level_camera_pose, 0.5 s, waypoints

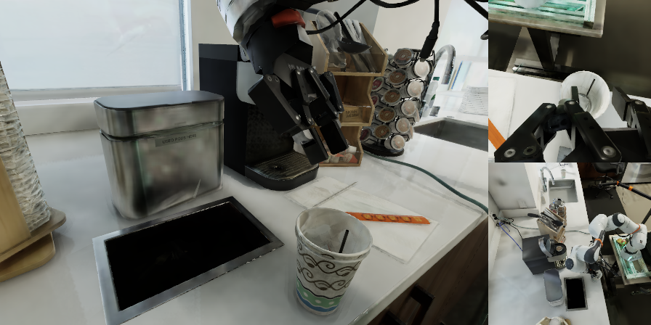R 100 101 268, 44 78 -45, -72 1 -70, 44. Camera 319, 2 41 91, 100 -5 0
R525525317544578455428501430044

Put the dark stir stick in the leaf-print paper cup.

R522522324541581458429500430044
